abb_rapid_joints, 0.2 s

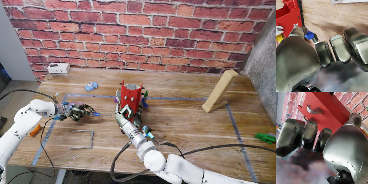R joints -26 -44 -72 -122 -154 7 31, 550 42 238, 99 -15 6, -15 -99 -8, 83, tips -11 -115 248, -10 -216 249, 12 -136 156, 36 -137 150, 50 -146 133. L joints 31 51 28 -73 -20 18 -44, 586 248 79, -23 -88 -41, 69 15 -71, 15, tips -38 158 225, -38 185 224, -16 150 130, 6 152 125, 21 163 111. Camera 35 -25 880, 68 4 -74, 7 -100 0
T_ROB_R: MoveAbsJ [-26.2,-44.0,-72.0,-122.2,-153.7,7.1,31.4], vmax, fine, tool0;
T_ROB_R: g_MoveTo 83.4;
T_ROB_R: Set_thumb [-11.4,-115.1,248.5];
T_ROB_R: Set_index [-10.4,-216.3,249.1];
T_ROB_R: Set_middle [12.1,-136.3,155.8];
T_ROB_R: Set_ring [36.1,-137.3,149.8];
T_ROB_R: Set_little [49.9,-145.9,132.7];
T_ROB_L: MoveAbsJ [31.3,50.7,28.3,-72.9,-20.3,18.0,-44.3], vmax, fine, tool0;
T_ROB_L: g_MoveTo 15.1;
T_ROB_L: Set_thumb [-37.8,158.0,225.5];
T_ROB_L: Set_index [-37.9,184.9,224.2];
T_ROB_L: Set_middle [-16.0,150.0,130.3];
T_ROB_L: Set_ring [5.8,151.7,124.8];
T_ROB_L: Set_little [20.9,163.2,111.0];

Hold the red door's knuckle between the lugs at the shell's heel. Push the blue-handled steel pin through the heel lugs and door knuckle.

T_ROB_R: MoveAbsJ [-25.9,-42.6,-73.1,-119.7,-154.5,7.2,30.5], vmax, fine, tool0;
T_ROB_R: g_MoveTo 40.0;
T_ROB_R: Set_thumb [-11.5,-115.0,248.4];
T_ROB_R: Set_middle [12.1,-136.2,155.9];
T_ROB_R: Set_ring [36.1,-137.3,149.7];
T_ROB_L: MoveAbsJ [30.9,50.0,29.5,-72.6,-19.0,16.5,-44.4], vmax, fine, tool0;
T_ROB_L: g_MoveTo 0.0;
T_ROB_L: Set_thumb [-37.8,157.9,225.5];
T_ROB_L: Set_index [-37.9,184.8,224.2];
T_ROB_L: Set_middle [-16.0,149.9,130.4];
T_ROB_L: Set_ring [5.8,151.7,124.7];
